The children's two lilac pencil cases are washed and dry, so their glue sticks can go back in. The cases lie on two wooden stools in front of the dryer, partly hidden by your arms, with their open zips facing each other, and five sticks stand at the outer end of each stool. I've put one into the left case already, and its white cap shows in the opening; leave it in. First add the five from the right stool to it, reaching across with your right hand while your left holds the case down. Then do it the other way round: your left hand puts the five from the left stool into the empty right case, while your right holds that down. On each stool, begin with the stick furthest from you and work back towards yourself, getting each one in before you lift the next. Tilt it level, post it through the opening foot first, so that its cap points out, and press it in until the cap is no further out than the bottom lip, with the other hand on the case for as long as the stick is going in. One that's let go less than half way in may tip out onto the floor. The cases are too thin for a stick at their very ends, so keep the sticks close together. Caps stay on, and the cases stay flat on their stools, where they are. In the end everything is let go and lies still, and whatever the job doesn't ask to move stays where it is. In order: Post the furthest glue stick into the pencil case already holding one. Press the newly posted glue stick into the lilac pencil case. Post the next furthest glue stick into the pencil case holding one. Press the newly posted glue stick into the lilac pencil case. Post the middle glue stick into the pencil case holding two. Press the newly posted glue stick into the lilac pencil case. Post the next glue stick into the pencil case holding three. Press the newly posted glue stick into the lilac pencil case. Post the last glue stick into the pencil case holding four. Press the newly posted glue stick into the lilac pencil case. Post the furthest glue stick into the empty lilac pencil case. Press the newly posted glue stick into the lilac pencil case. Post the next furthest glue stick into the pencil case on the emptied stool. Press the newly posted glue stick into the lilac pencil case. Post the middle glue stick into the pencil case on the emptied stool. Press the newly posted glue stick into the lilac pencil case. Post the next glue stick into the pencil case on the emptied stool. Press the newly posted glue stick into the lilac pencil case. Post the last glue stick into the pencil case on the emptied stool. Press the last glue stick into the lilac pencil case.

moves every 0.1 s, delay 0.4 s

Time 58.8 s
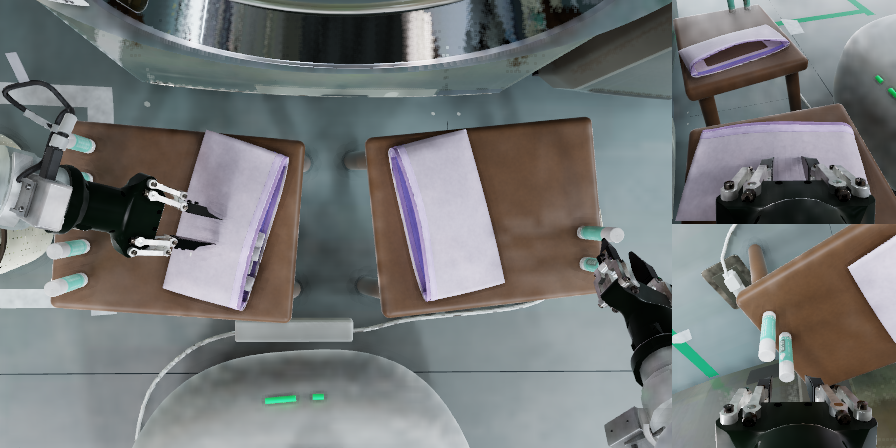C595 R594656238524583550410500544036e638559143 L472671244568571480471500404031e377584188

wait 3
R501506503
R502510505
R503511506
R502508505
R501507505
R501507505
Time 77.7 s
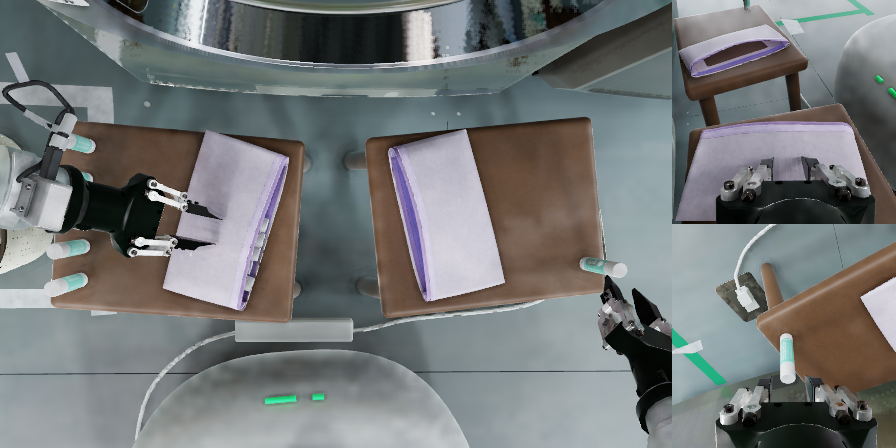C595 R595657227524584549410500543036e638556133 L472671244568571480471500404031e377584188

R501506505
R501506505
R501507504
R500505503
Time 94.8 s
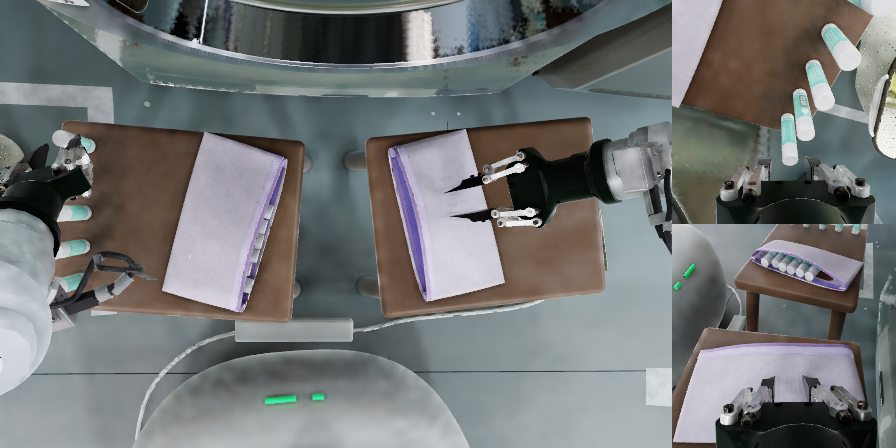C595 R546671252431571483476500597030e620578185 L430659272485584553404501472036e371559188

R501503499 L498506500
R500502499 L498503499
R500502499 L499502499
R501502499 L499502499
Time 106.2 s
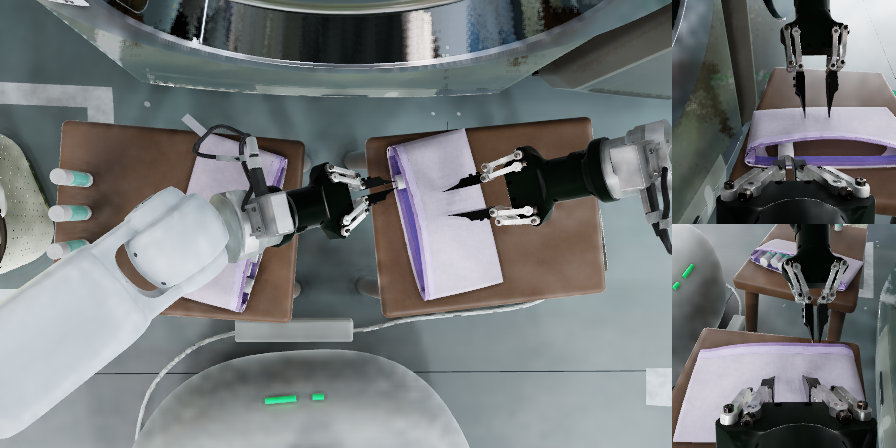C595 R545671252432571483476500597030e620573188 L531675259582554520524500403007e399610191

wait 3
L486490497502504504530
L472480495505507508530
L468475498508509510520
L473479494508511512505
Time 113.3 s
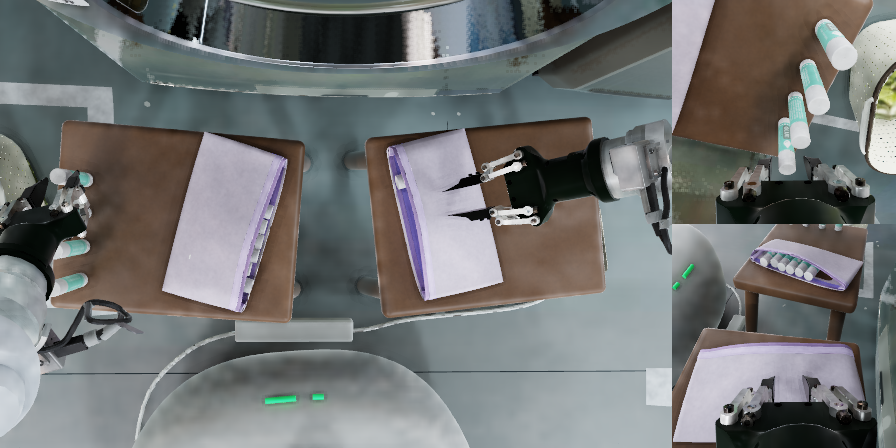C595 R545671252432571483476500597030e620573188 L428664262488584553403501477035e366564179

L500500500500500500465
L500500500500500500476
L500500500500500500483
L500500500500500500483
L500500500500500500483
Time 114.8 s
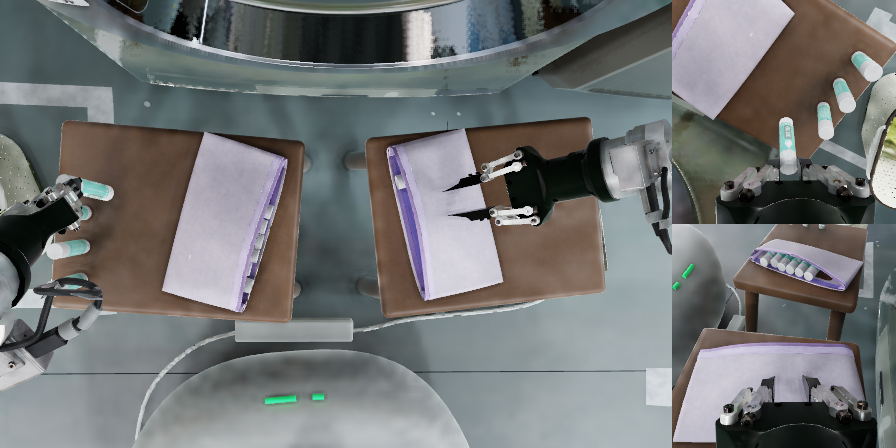C595 R545671252432571483476500597030e620573188 L436651259498592540410516460018e366560179

L530501492491489487490
L530502494492489487490e504514505
L529504494492489487490e504516504
L531505493492489487490
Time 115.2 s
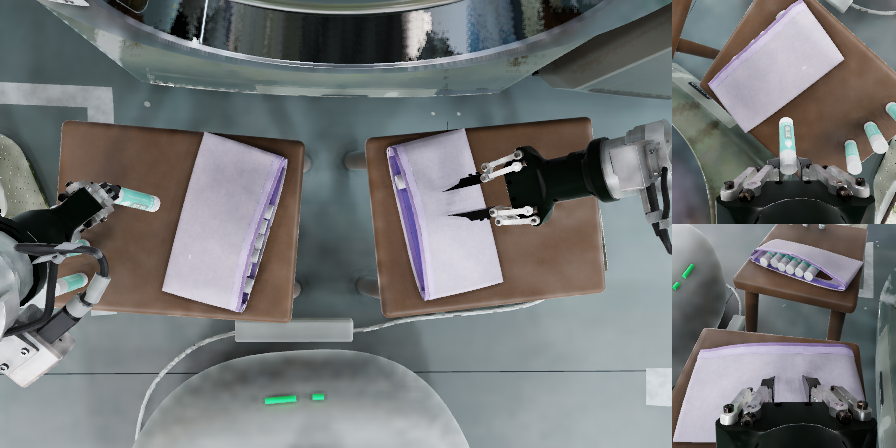C595 R545671252432571483476500597030e620573188 L450647256512595529424527441018e368561183

L529507494492489487490
L530508494492490487490
L528510495492489487490
L529510494492489487490
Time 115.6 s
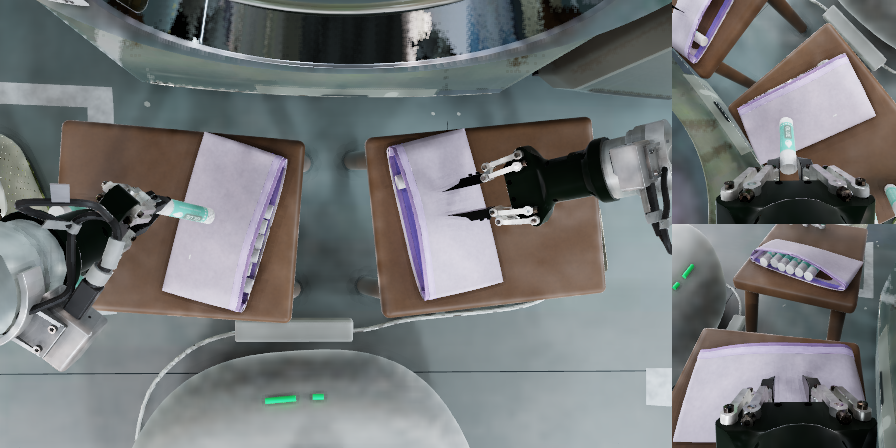C595 R545671252432571483476500597030e620573188 L463649252527594520441533426018e370566185

L527512494491489487490
L528512495491489487490
L527513496491489488490e505525496
L527514496492489487490e506527495
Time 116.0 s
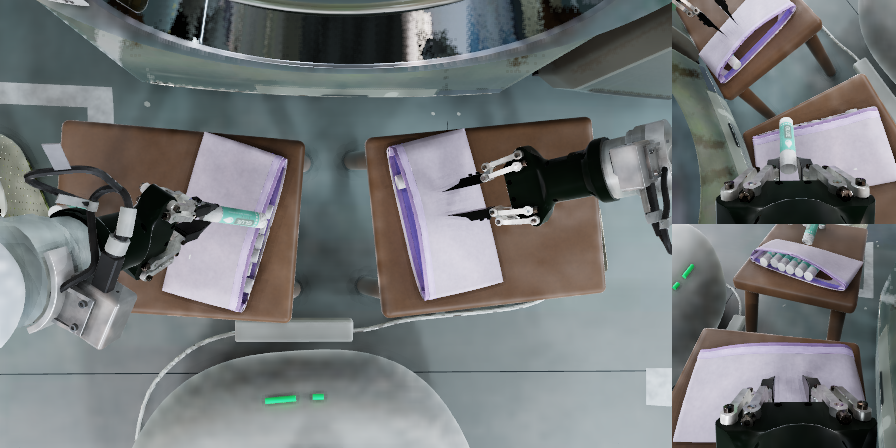C595 R545671252432571483476500597030e620573188 L476652250542589515461533414018e372571186

L527514497492489487490
L526515497491489487490
L527515498491489487490
L525518498491489487490
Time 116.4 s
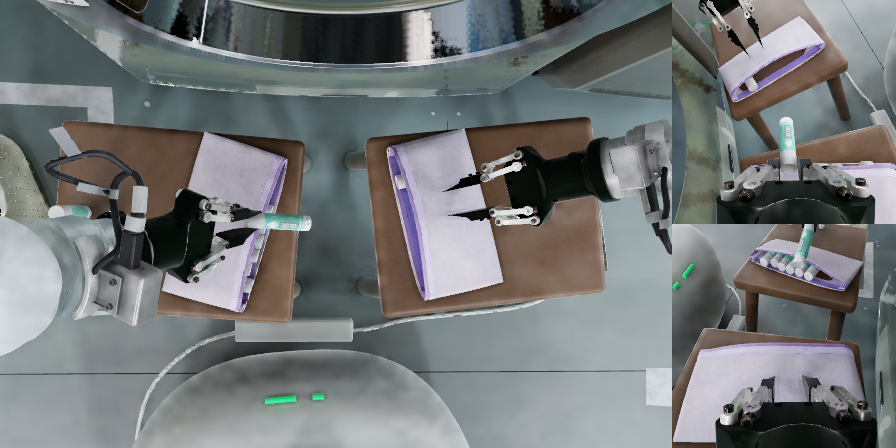C595 R545671252432571483476500597030e620573188 L486657248555583512478528407018e373578185

L515510500495494492490
L512509501496495493490
L516508503496493491490
L515513499495493492490
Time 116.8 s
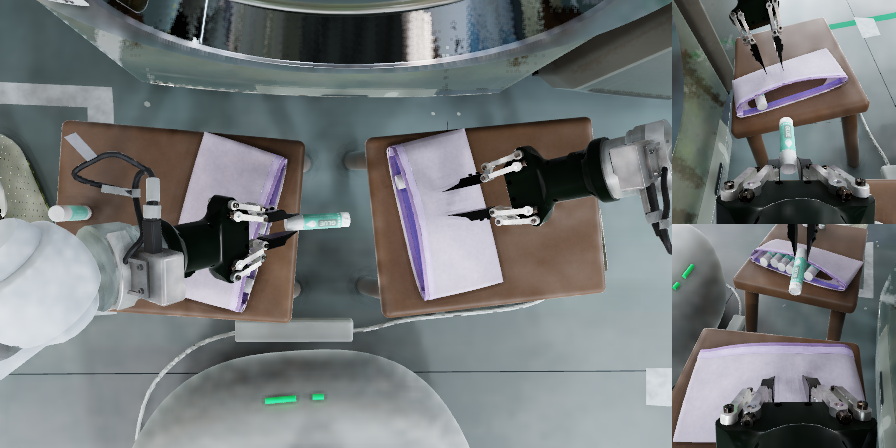C595 R545671252432571483476500597030e620573188 L499664247570571514502517402018e376589183

L508506500497496496490
L506503503498497496490
L508503503497497495490
L507506501497497496490
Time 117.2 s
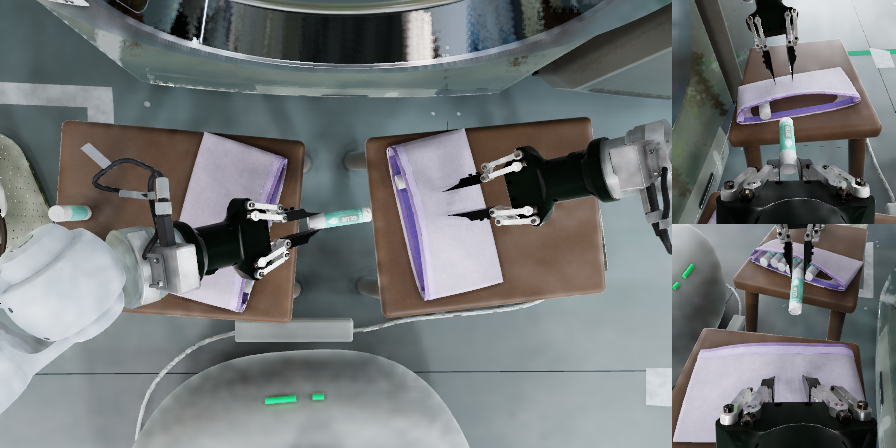C595 R545671252432571483476500597030e620573188 L506669247576563516513510401018e379596182

L506504502498497497490e505511495
L506503502498497497490e504511494
L506504502498497496490
L505504502498497496490
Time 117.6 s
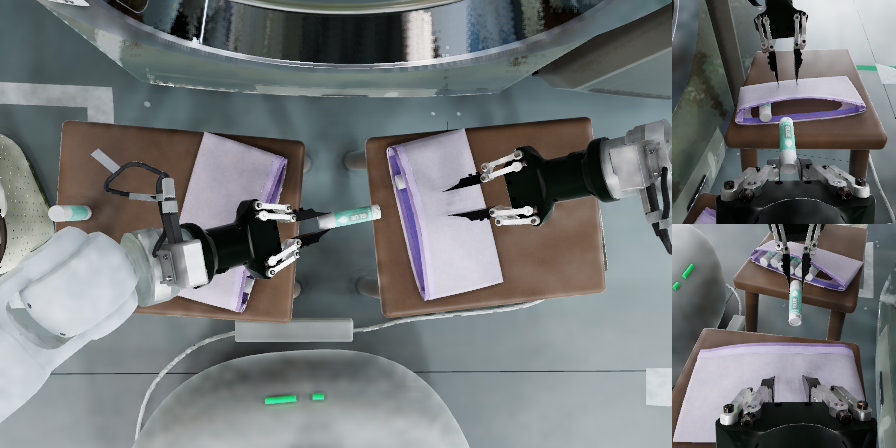C595 R545671252432571483476500597030e620573188 L509671247579559517518505402018e381599181

L504503502499498497490
L503499502
L501498502
L500497502
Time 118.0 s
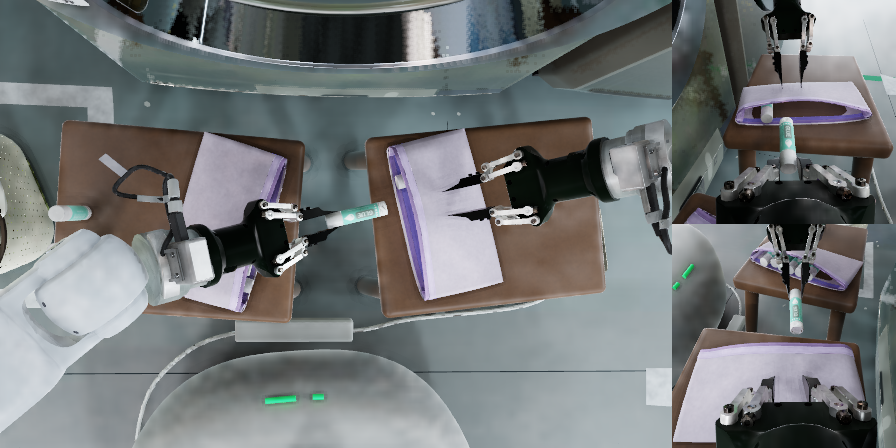C595 R545671252432571483476500597030e620573188 L511673248581556519522501402018e382603179

L501498501
L501498501
L501498501
L500498501
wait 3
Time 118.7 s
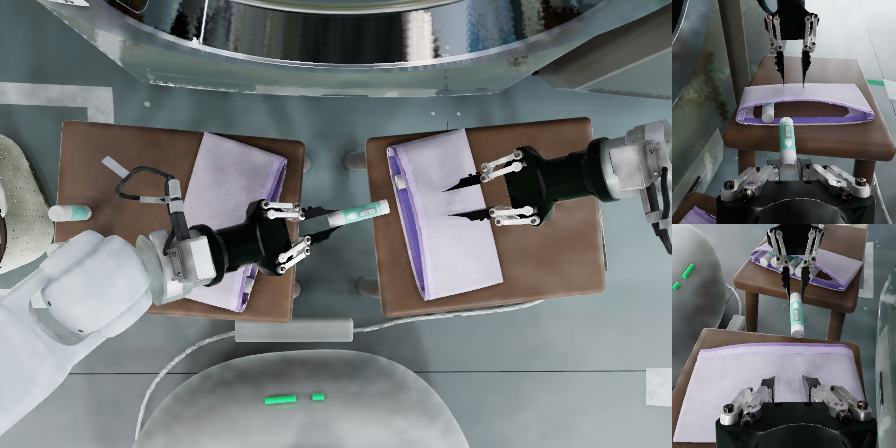C595 R545671252432571483476500597030e620573188 L512674248582554519523500403018e383604179

hold
L514503502
L527506504
L528506503
L520505506
L516504508
L515502507
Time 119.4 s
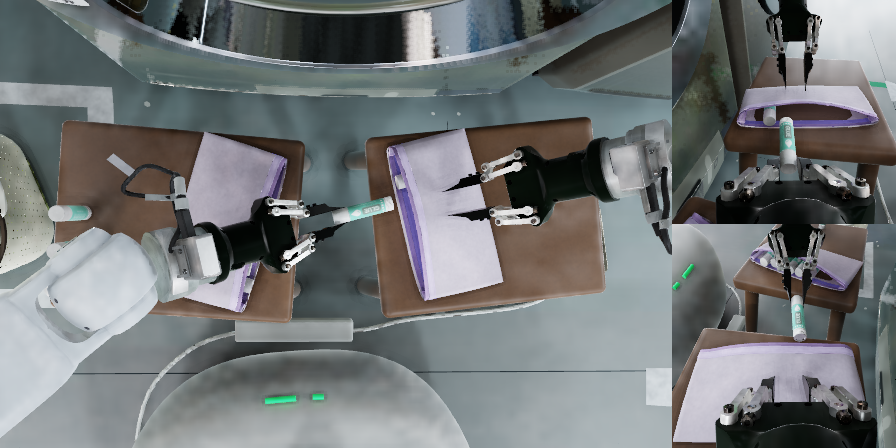C595 R545671252432571483476500597030e620573188 L515674249582554520524500403018e385606180

L512502505
L509502504
L508502503
L506502503
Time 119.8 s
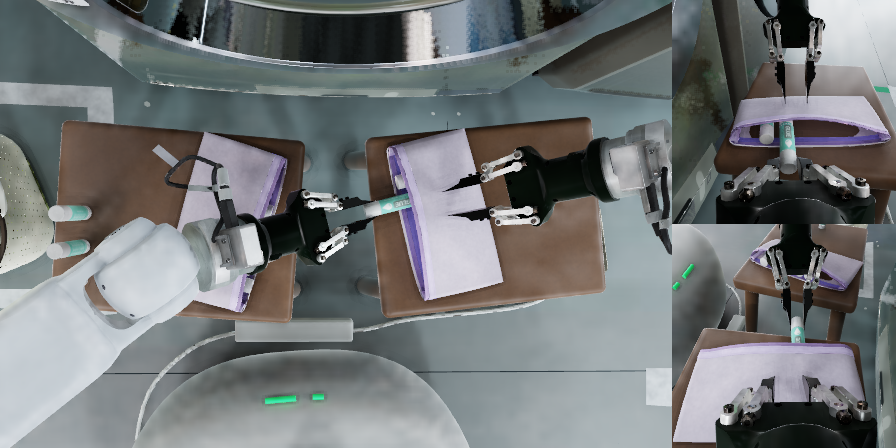C595 R545671252432571483476500597030e620573188 L524675251582553520523500403018e392609184

L506502503
L506501504
L506501503
L503501502
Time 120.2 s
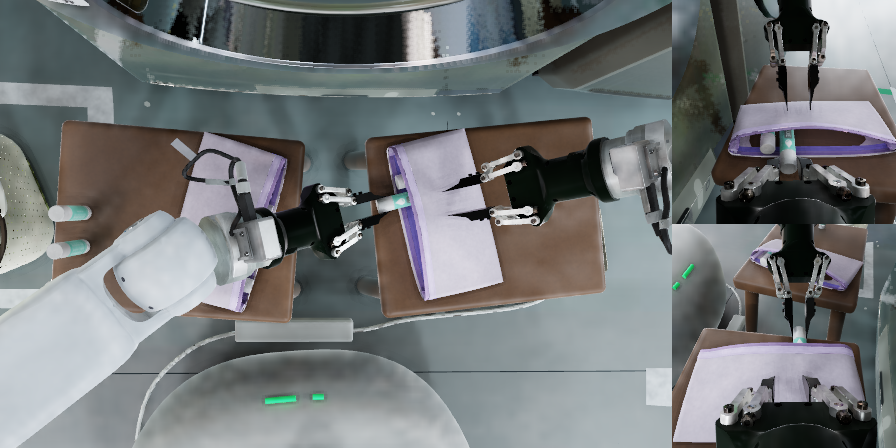C595 R545671252432571483476500597030e620573188 L528676253582554520523500403018e395611186

L501502501
hold
hold
hold
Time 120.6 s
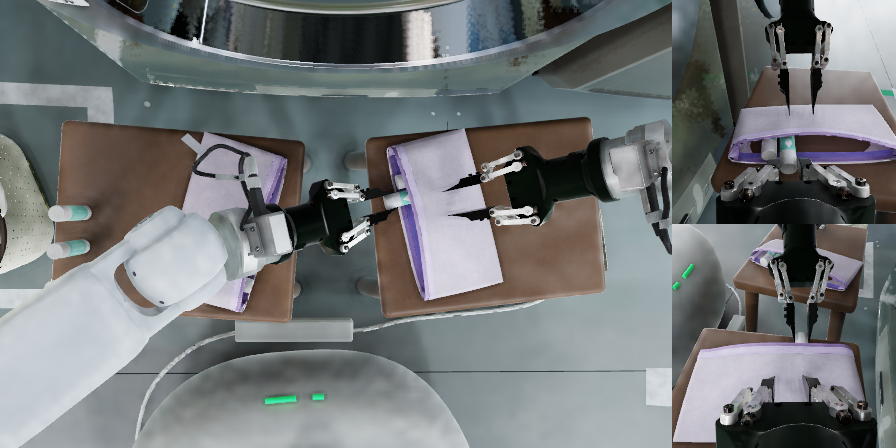C595 R545671252432571483476500597030e620573188 L531676254582554520523500403018e397611188

L496500499500500501514
L492500498500500501508
L490499498500500501505
L491499498
L493499498
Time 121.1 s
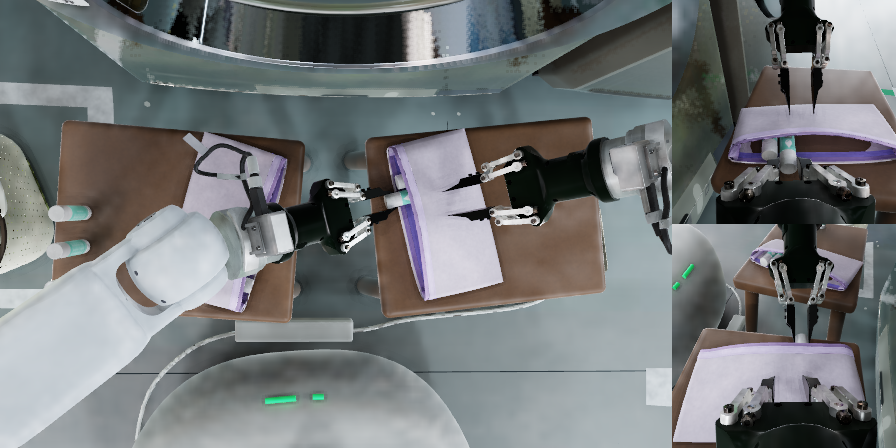C595 R545671252432571483476500597030e620573188 L531676254582554520523500403019e397611188

L492499498
L492499497
L495499498
L499500498
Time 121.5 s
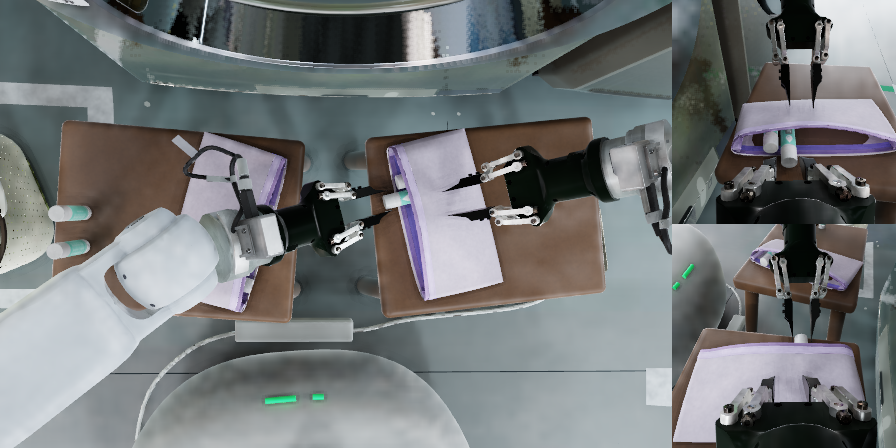C595 R545671252432571483476500597030e620573188 L528676253581555520524500403026e395610187

hold
hold
L501499499500500499483
L502499499500500499483
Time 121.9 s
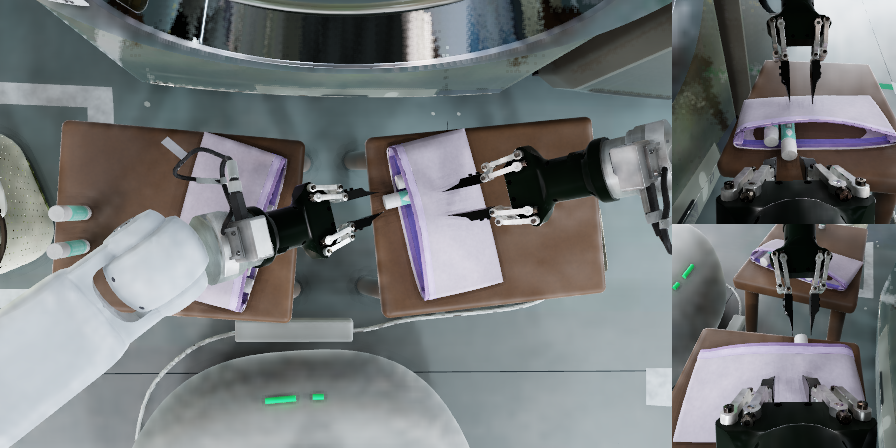C595 R545671252432571483476500597030e620573188 L525676253581555520524500403026e394609186

L506500500500500500489
L510500502
L511500502
L507500504
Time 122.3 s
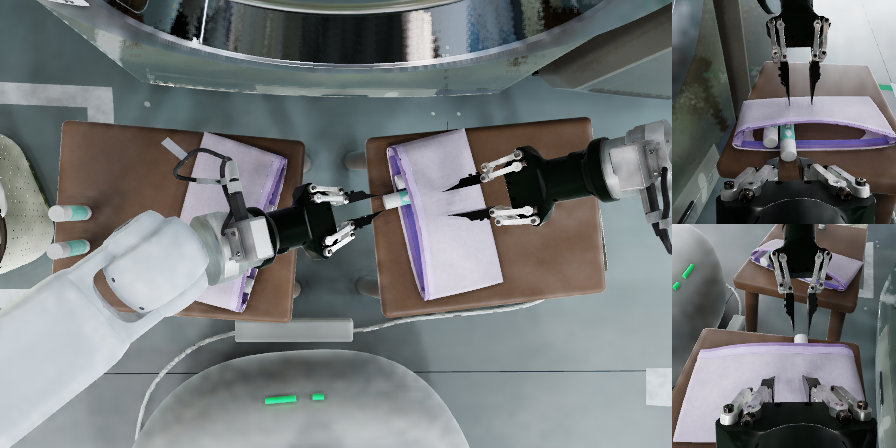C595 R545671252432571483476500597030e620573188 L525676253581555520524500403015e394610186

L506501503
L507501503
L507501502
L505500502
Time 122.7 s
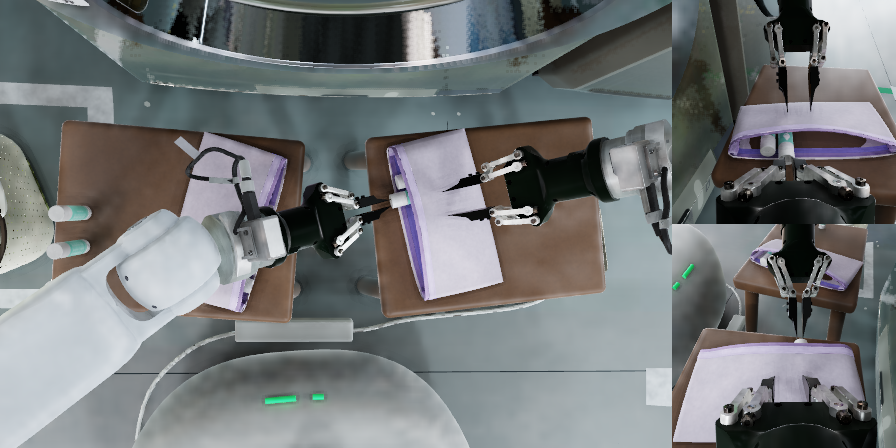C595 R545671252432571483476500597030e620573188 L529675253582554519523500403007e396611187

L502501502
L501501501
hold
hold
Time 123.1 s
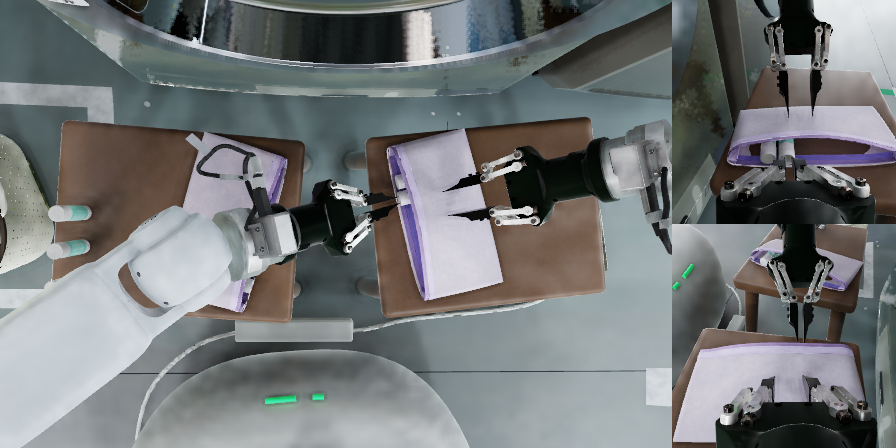C595 R545671252432571483476500597030e620573188 L532675254582554520523500403007e398611188

hold
L486490498502503504529
L472480495505506508529
L467475497508509510521
L472479493509511512506
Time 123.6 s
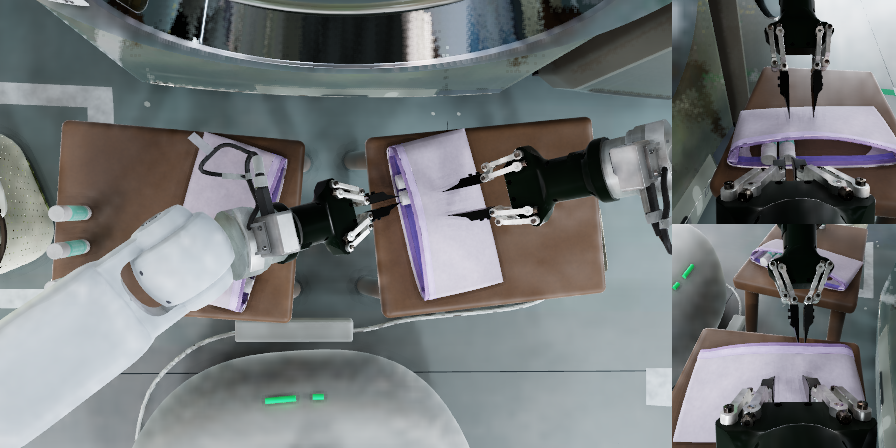C595 R545671252432571483476500597030e620573188 L532676254582554520524500403007e398611188

L472481494509512513500
L471482494508512513500
L469484495509511513500
L469485494509511513500
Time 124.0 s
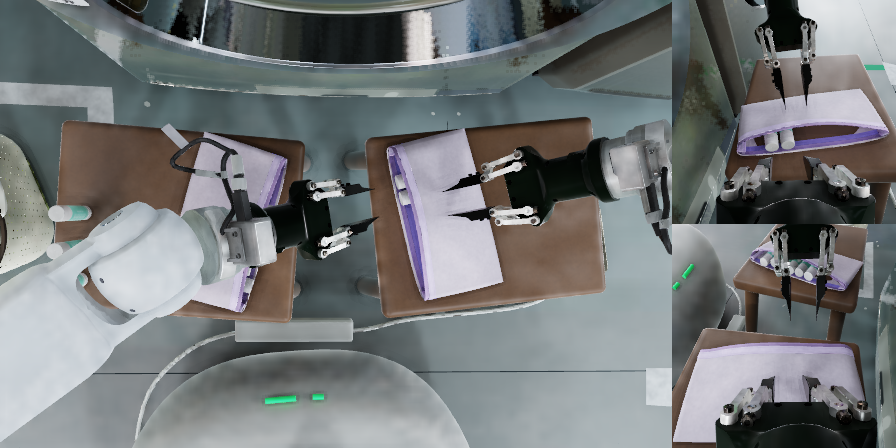C595 R545671252432571483476500597030e620573188 L521669252576563517514510401035e391603190

L468486494508511513500
L468486496508511512500
L467488496509511513500
L467489495509512513500
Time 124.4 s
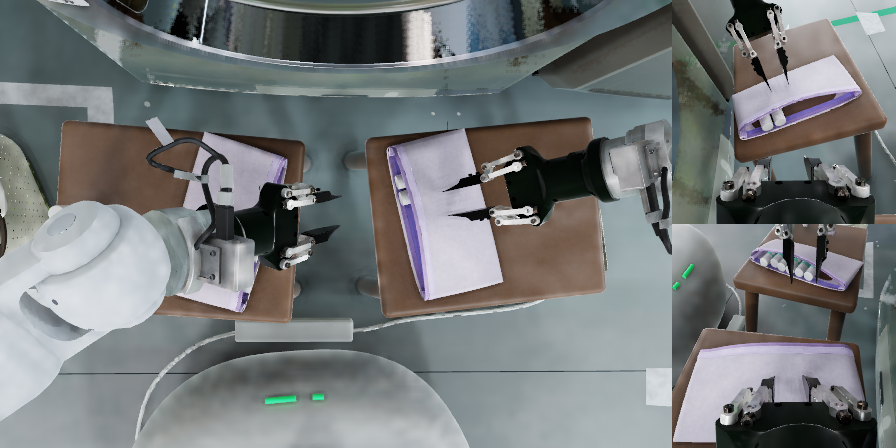C595 R545671252432571483476500597030e620573188 L509663250564576513494523403036e384591193

L468489494508512513500
L467490496508511513500
L468490496509511512500
L467491495508512512500
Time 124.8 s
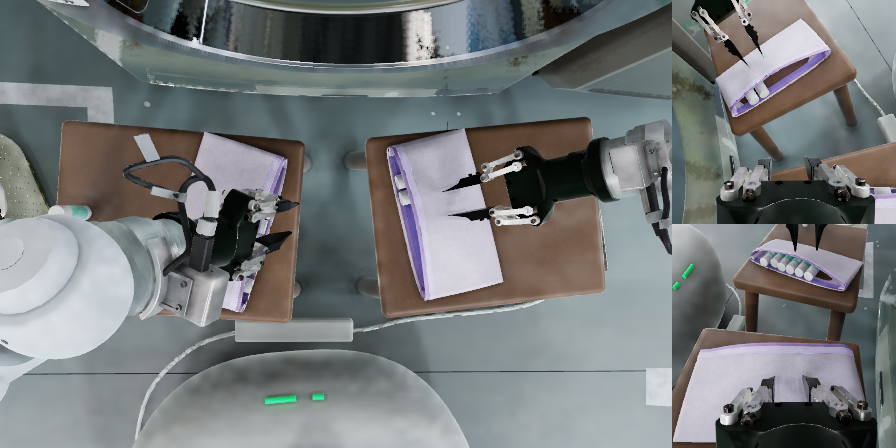C595 R545671252432571483476500597030e620573188 L495658248550585514473531409036e379580193

L466493495508512513500
L467493497509511513500e490491490
L467494495508511513500e490494488
L468494496508511512500
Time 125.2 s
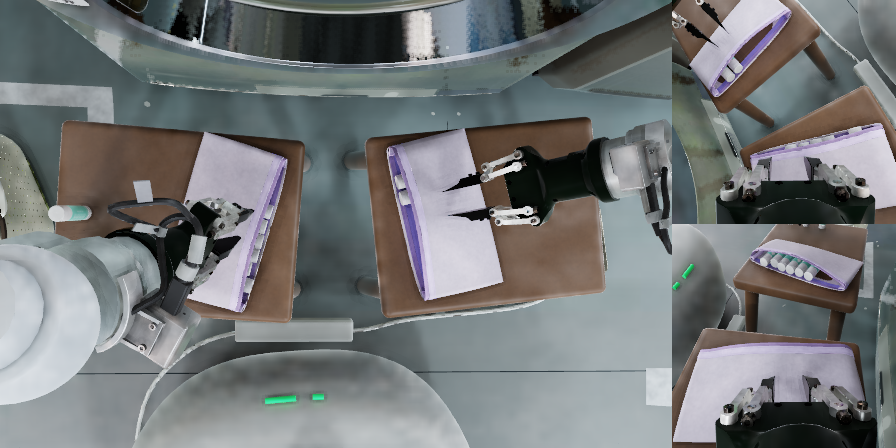C595 R545671252432571483476500597030e620573188 L482655247537591517455534417036e376572192

L467495497508512513500
L465497496508512513500
L466498497508511513500
L465500497508511513500
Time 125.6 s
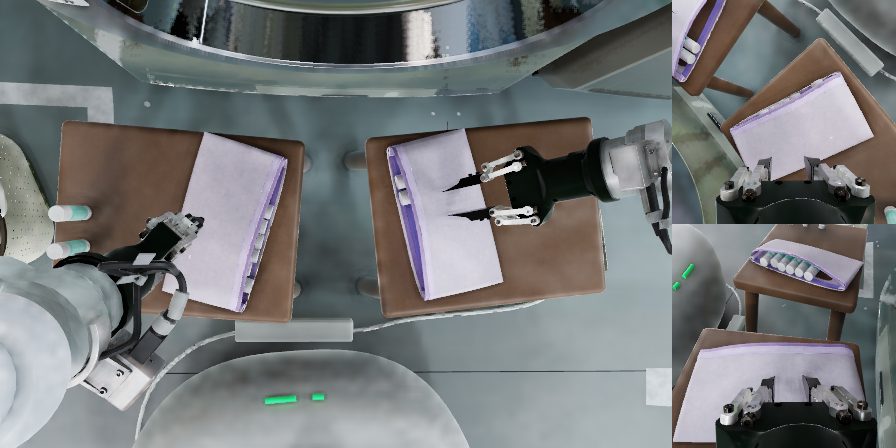C595 R545671252432571483476500597030e620573188 L466652246520595524433531432036e371567187

L467501497508511513500
L465503497507511513500
L481503497504507507500
L483504499503505506500
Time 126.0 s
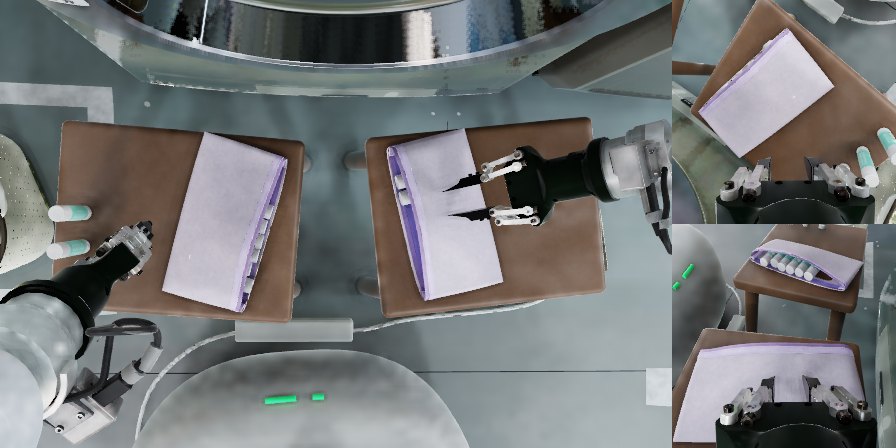C595 R545671252432571483476500597030e620573188 L453651245507594533419525446036e368563182

L481505502505507508500
L479507499504506508500
L489505497502504504500
L492505499502503503500
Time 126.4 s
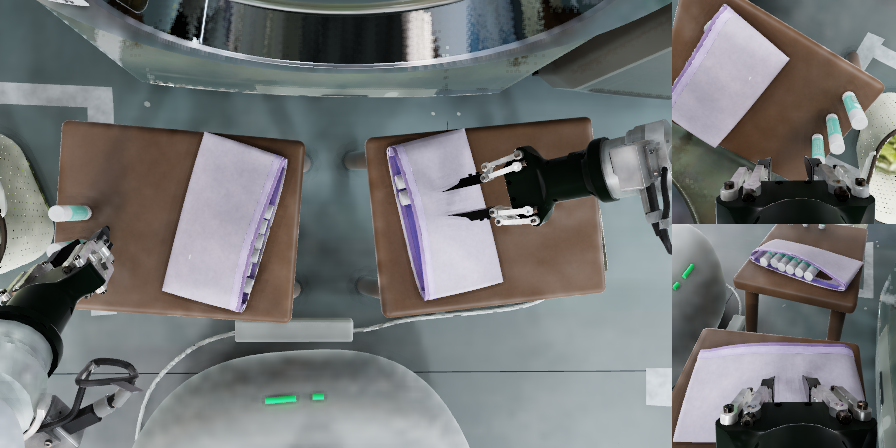C595 R545671252432571483476500597030e620573188 L440652245497591542409515462036e364561175

L491507501502503504500
L491508499501503504500
L492506500501503504500
L492506500501503503500
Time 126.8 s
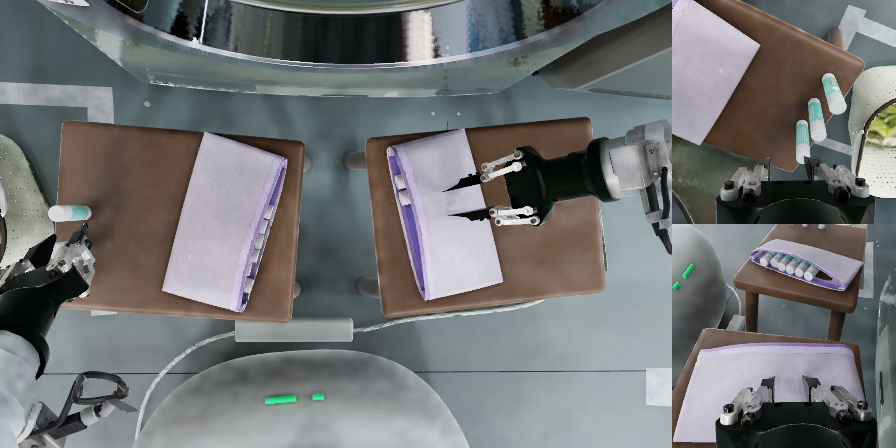C595 R545671252432571483476500597030e620573188 L434653246492587548405508469036e363561172

L492506500501502503500
L491506500501502503500
L493506500501502503500
L495504499
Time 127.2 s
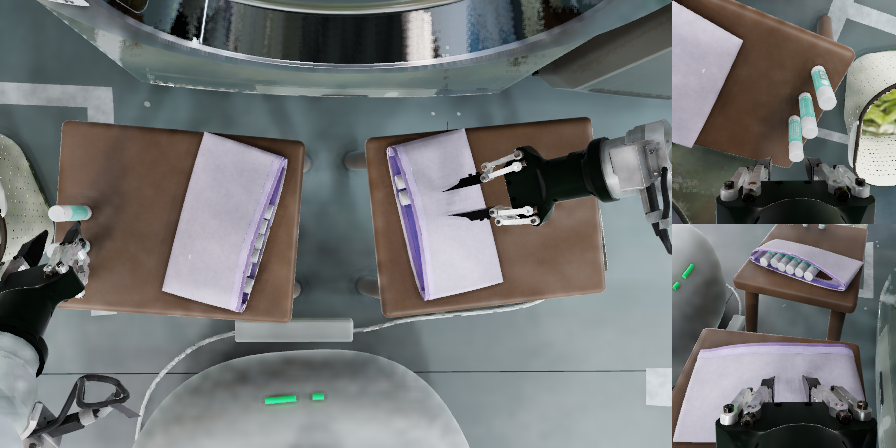C595 R545671252432571483476500597030e620573188 L431655247490585551403504474036e362561171

L498502498
L498501499
hold
hold
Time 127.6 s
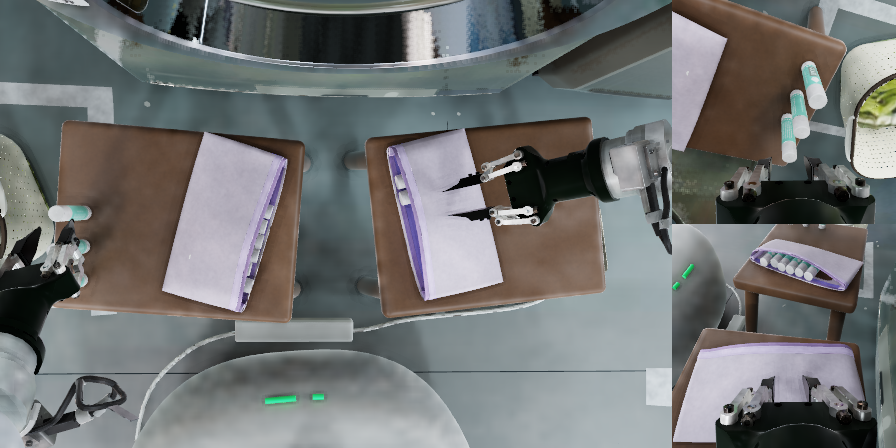C595 R545671252432571483476500597030e620573188 L429656248488584553403501477036e362562170

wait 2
L499506503
L498510506
L499511506
L499509505
L500507505
L500506505
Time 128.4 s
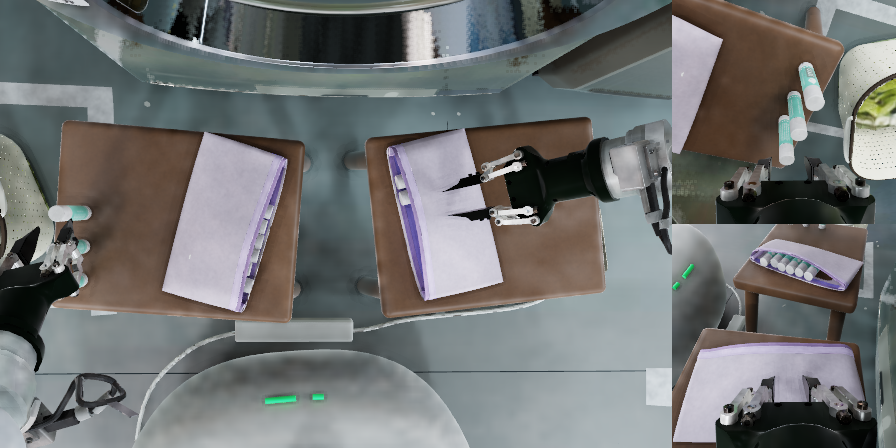C595 R545671252432571483476500597030e620573188 L428658248488584553403500477036e362562170

L500506505
L500506504
L500505503
L501502502
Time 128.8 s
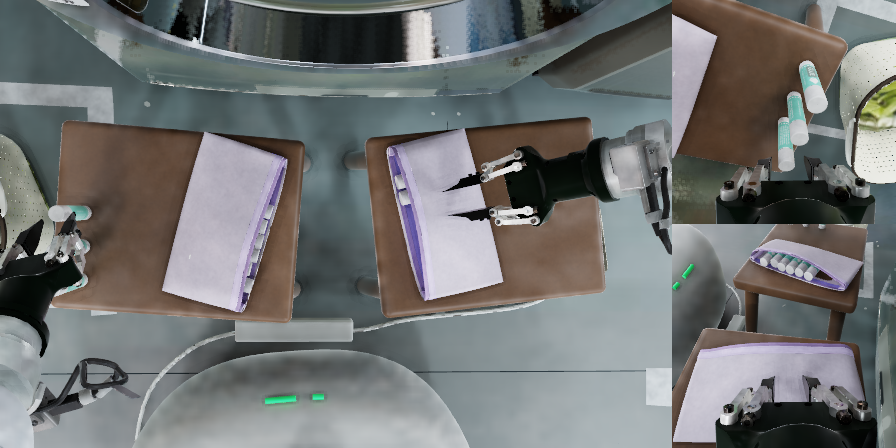C595 R545671252432571483476500597030e620573188 L427662250488584553403500477036e363563172

hold
hold
hold
L501500501501500500464
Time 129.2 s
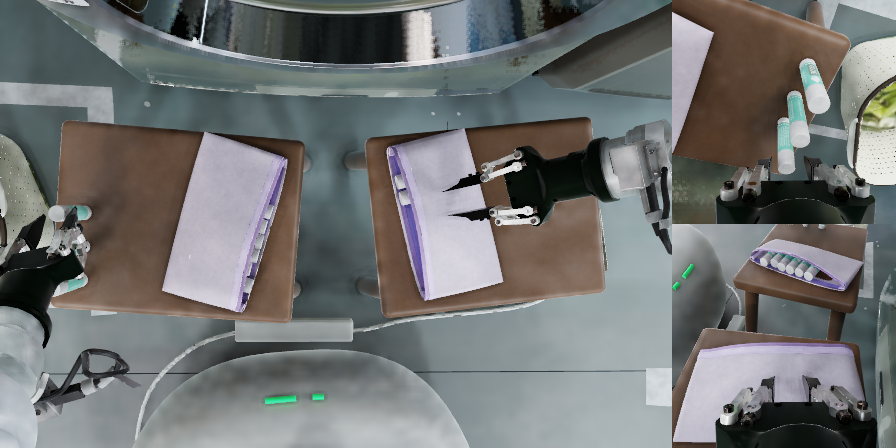C595 R545671252432571483476500597030e620573188 L427664251488584553403500477036e363564173

L501500501501500500464
L501501499500500500476
L501501499500500500483
L500501499500500500483
L500500499500500500483
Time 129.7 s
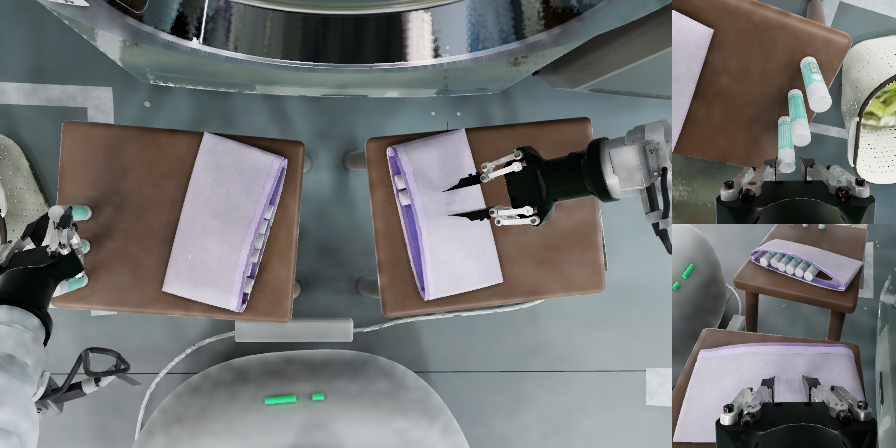C595 R545671252432571483476500597030e620573188 L427663252488584553403500477021e363564173

L504485499497497496490
L508470498494493491490
L514463503495490489490
L518467502494489488490
L524474500493490487490
L526478502494489487490
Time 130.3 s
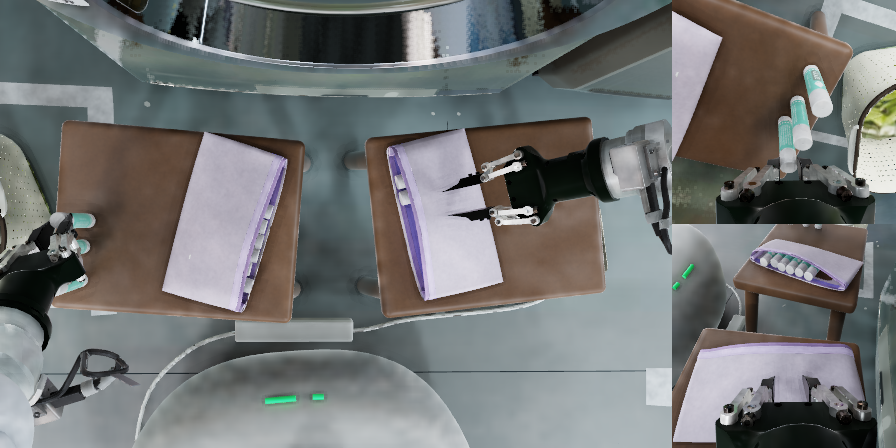C595 R545671252432571483476500597030e620573188 L428661250490587549404503473018e363563173

L528485501494489487490
L529489499493489487490
L530493499493489487490
L530495500493489488490
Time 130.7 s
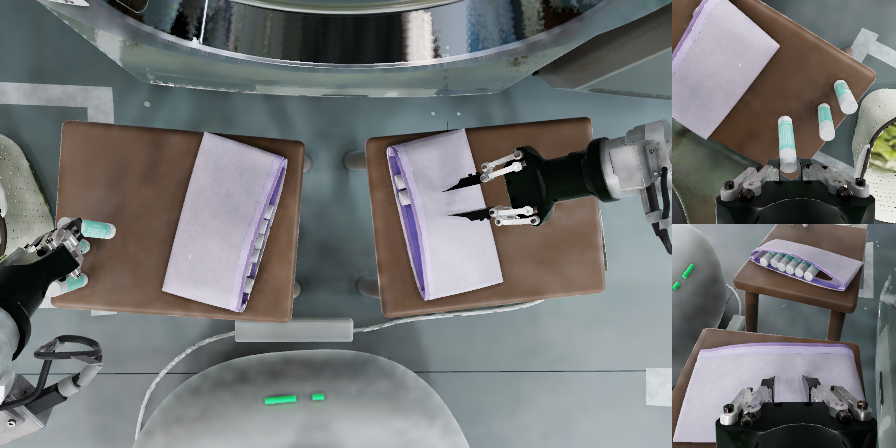C595 R545671252432571483476500597030e620573188 L435651248498592539410515460018e363560172

L530500498492489488490
L531501498493489487490e506513508
L530504498493488487490e505515505
L530505497492488487490
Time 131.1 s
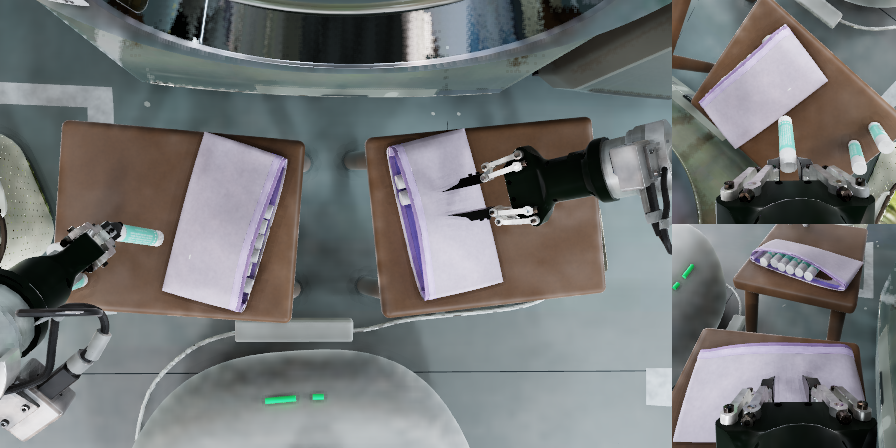C595 R545671252432571483476500597030e620573188 L448647246511595529422527443018e365560177

L530506498492489487490
L529507499492489487490
L528509499492489488490
L528510499492489488490
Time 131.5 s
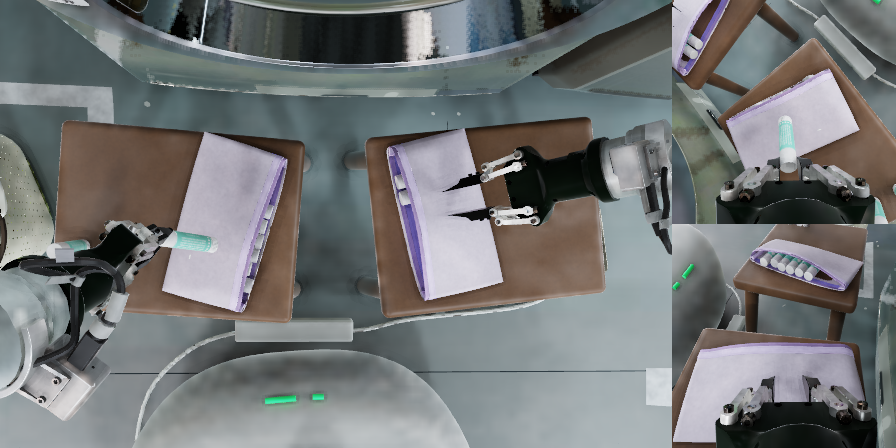C595 R545671252432571483476500597030e620573188 L462649244525594521439532428018e367565181

L529511499492489487490
L528512499492488487490e505524498
L527513499492488487490e505525497
L527513499492489487490
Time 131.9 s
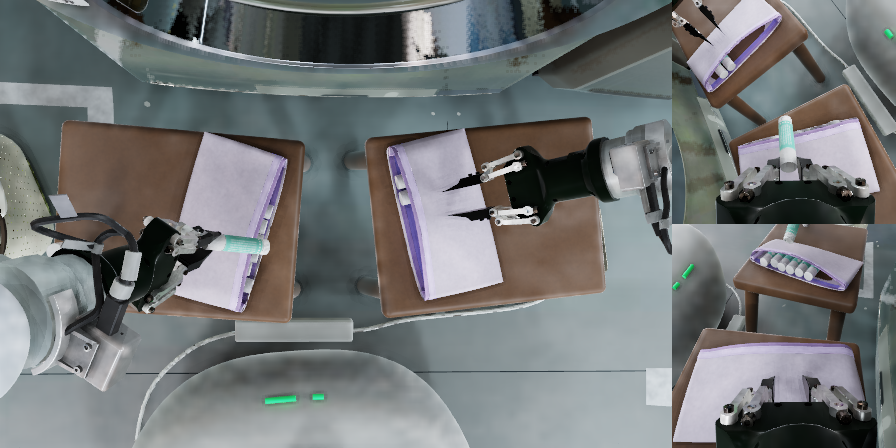C595 R545671252432571483476500597030e620573188 L476652242542589514460532414018e370571183

L526514501492489488490
L527515501492489487490
L527516501492489487490
L525518501491489488490
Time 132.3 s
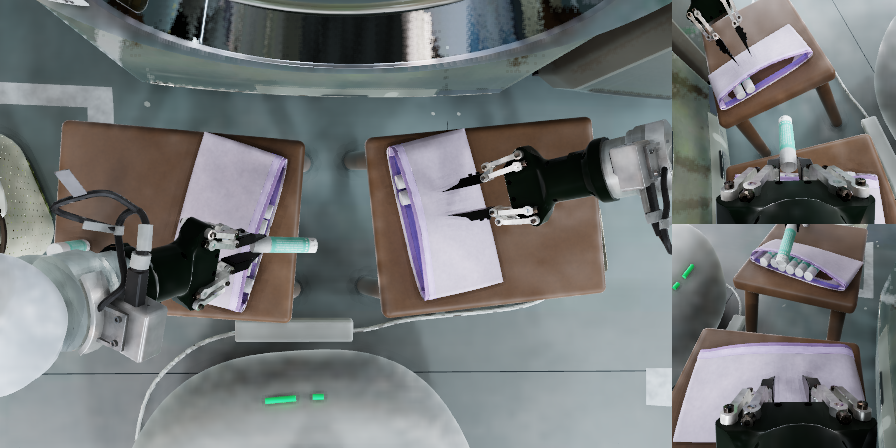C595 R545671252432571483476500597030e620573188 L489658241557581512481527406018e372580182

L523516503492490488490
L518514504494491490490
L513512504495492493490
L508506503498496496490
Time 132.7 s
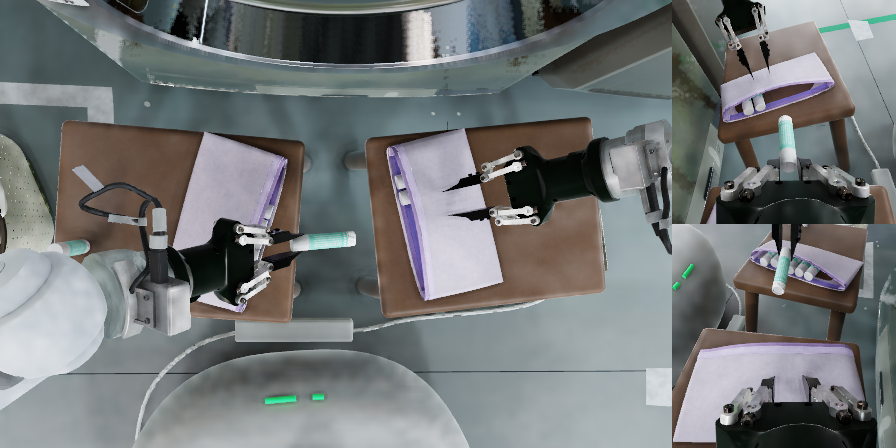C595 R545671252432571483476500597030e620573188 L499663241568572513499519402018e374588181

L506504504499497496490e504512495
L507504505498496495490e505512494
L507506503497496496490
L505504504498497497490
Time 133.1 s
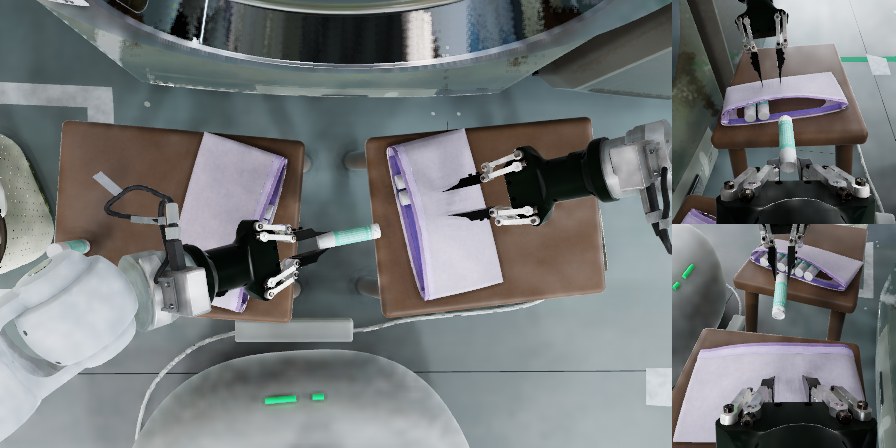C595 R545671252432571483476500597030e620573188 L508669241577562516514508401018e378596180

L505503504499497497490
L505504504499497497490
L505504503499497497490
L504502504499498497490
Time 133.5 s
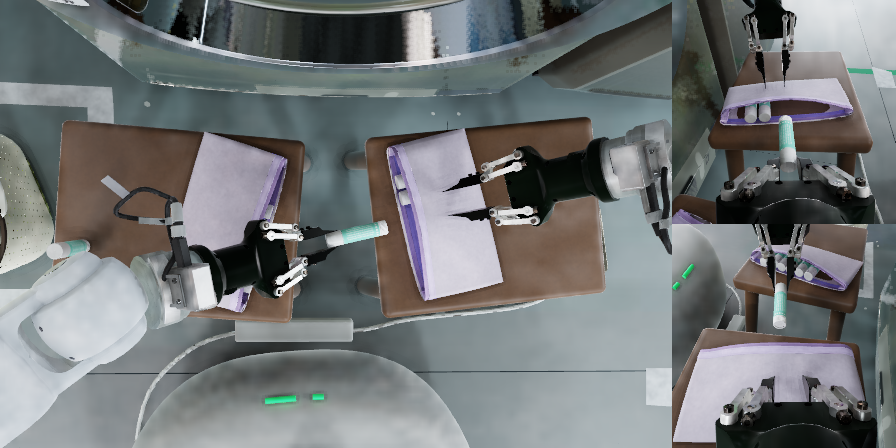C595 R545671252432571483476500597030e620573188 L510672241579559517519504402018e380600178

L502500503
L500499503
L500498502
L500498502
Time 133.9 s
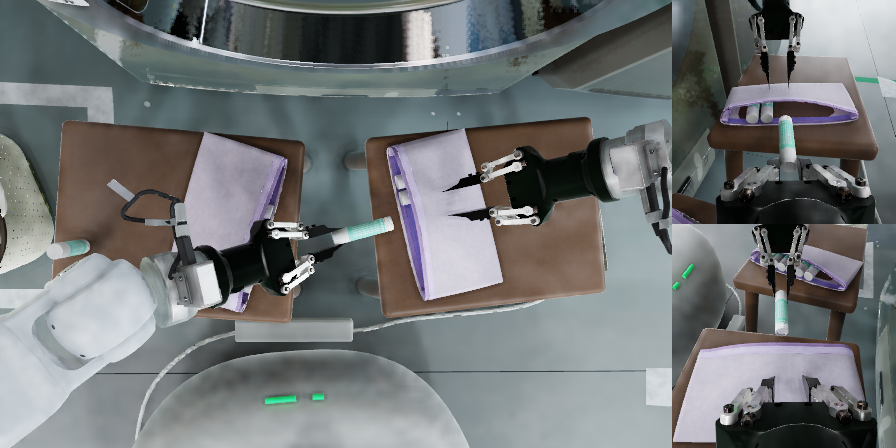C595 R545671252432571483476500597030e620573188 L513674242581555519523500403018e381603178

L500499502
hold
hold
hold
hold
